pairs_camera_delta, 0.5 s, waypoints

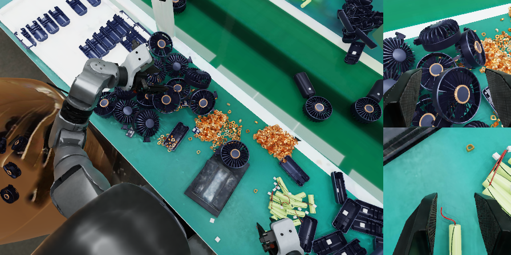R 194 255 602, -23 -35 91, 95 -30 12, 33. L -81 -132 620, 75 -7 66, 40 84 -36, 59. Camera 708, 0 -33 -95

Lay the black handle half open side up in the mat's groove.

R: position x=+10 y=+24 z=-5 rotation rx=-0.4 ry=+0.2 rz=+0.0 grip=-1 | L: position x=+0 y=+0 z=+0 grip=-1
